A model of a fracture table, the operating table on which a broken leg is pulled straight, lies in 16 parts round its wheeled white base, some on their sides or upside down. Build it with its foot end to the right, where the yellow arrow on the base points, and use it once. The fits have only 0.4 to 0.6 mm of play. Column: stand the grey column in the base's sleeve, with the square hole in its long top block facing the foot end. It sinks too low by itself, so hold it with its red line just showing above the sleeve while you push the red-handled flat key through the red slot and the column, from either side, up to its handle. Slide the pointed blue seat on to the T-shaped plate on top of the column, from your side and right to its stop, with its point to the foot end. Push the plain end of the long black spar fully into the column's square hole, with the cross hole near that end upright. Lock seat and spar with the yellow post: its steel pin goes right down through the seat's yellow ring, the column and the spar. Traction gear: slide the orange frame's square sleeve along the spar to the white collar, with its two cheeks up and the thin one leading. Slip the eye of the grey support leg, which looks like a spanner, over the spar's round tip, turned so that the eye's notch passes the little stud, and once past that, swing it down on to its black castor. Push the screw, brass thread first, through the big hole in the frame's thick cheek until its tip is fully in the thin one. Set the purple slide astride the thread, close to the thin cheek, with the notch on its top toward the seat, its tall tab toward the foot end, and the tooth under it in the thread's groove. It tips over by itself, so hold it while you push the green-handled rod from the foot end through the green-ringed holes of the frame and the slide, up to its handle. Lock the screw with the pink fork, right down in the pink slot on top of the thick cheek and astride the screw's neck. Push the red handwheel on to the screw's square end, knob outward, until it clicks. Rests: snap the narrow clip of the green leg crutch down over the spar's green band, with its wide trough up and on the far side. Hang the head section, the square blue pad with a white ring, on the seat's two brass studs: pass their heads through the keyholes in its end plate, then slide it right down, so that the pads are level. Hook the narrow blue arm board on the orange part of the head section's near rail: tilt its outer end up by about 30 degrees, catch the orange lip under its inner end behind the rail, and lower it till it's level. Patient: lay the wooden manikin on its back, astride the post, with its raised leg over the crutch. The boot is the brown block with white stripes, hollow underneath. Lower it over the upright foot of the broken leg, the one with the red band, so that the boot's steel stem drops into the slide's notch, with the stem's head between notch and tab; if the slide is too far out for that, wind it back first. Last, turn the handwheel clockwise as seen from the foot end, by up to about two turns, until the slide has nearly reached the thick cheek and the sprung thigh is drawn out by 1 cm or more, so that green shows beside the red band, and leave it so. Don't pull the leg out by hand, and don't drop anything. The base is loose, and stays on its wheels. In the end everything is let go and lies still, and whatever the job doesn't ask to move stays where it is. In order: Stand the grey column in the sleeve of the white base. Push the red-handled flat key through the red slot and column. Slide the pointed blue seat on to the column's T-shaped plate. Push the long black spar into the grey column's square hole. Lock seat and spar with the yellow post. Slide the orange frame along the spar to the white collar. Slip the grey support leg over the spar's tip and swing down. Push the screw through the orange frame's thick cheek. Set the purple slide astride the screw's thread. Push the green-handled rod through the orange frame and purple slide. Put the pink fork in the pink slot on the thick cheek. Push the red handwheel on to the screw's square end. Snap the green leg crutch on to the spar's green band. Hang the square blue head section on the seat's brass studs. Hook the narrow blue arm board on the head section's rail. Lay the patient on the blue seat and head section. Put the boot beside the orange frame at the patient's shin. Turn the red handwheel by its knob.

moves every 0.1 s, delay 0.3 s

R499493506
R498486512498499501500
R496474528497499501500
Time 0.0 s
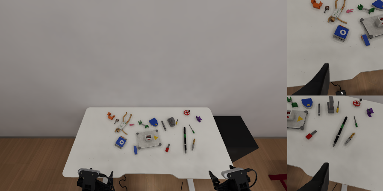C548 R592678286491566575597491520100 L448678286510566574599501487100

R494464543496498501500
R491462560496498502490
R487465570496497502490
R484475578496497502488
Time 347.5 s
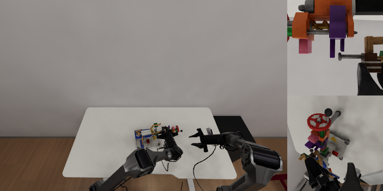C548 R578712337435571526524552418043 L536713362484540590401498483018

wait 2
L502504501500500499506
L502508502
L501509502
L501507501
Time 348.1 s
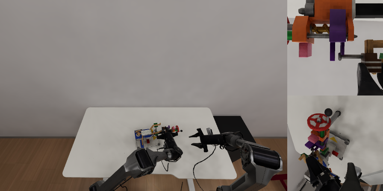C548 R578712337435571526524552418043 L536714362484540590401498483018

L500504501
hold
hold
hold
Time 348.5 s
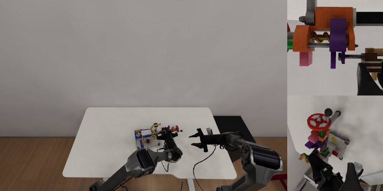C548 R578712337435571526524552418043 L536717362484539591401498483019

L500501501500500500516
L500501501500500500516
L500501501500500500511
hold
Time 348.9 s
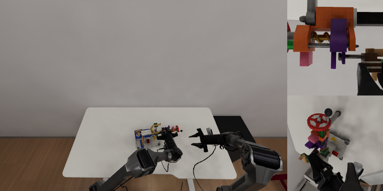C548 R578712337435571526524552418043 L536717362484539591401499483021

hold
hold
R503499507498500501500 L502496492
R505498514496501502500 L503492483
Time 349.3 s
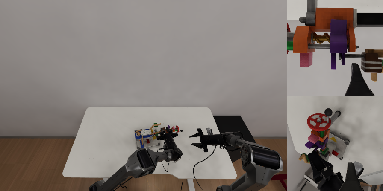C548 R578712337435571526524552418043 L536717362484539591401499483034

R507503531492502504500 L504489476
R507509544488503505500 L503486472
R506515548485504505494 L486483480496491495506
R505518545485504504494 L470481489492484491506
R500519532487502503500 L448478498486474483511
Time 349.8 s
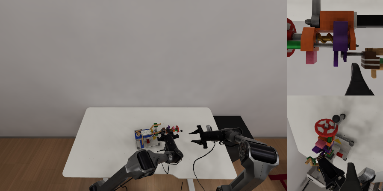C548 R579712345433570524521549416043 L537716358486539591401498485034

R497518522491501502500 L434477503481467477508
R493515510495500500500 L429478502478463472512
R492512504 L434480497478463469509
R493509501 L448487489477465466513
